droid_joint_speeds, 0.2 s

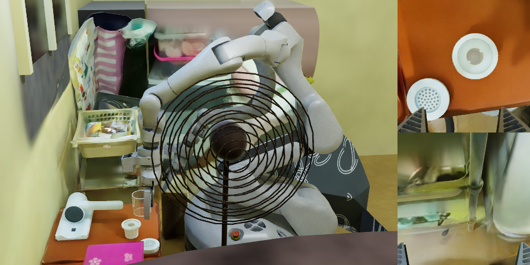R joints -67 1 0 -102 0 -55 0, 437 -218 -297, 51 2 -86, 0 -100 -2, 119. L joints -59 55 145 -79 -120 52 7, 486 413 -81, 5 -1 -100, -11 -99 0, 78. Base. Camera 421 1886 742, -7 -94 -34, -100 7 0

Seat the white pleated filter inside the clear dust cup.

[0.00, 0.00, 0.00, 0.00, 0.00, 0.00, 0.00, 0.01, 0.00, 0.00, 0.00, 0.00, 0.00, 0.00, 0.00, 0.34, 0.048, -0.011, -0.03]
